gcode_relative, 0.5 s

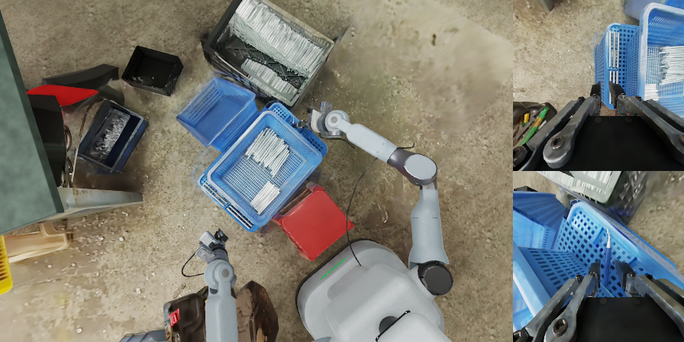R 700 -294 281, 37 27 -89, -59 -67 -45, 26. L 545 290 432, 37 -13 -92, 16 -97 20, 15. Camera 573 59 1728, 6 -4 -100, -63 -78 0

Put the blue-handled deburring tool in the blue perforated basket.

T1 G91 G1 X6.3 Y6.1 Z-20.0 A0.0 B0.0 C0.4 S25.5
